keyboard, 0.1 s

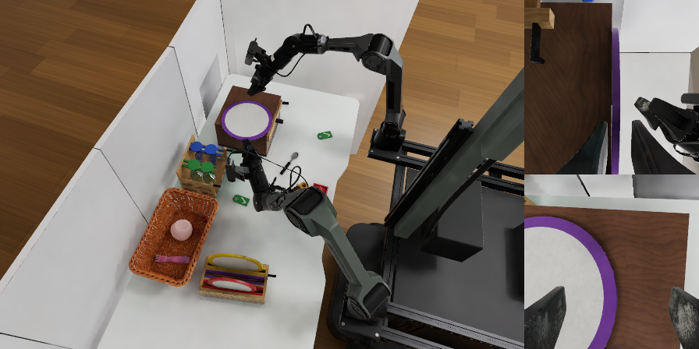R -35 907 920, -59 81 -5, 15 17 97, 68. L -54 970 708, -26 0 96, -1 -100 -1, 17. Camera 1107, 0 85 52, 100 0 0

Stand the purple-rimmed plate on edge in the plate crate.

R> x1 L> a1 f1 w4 z30
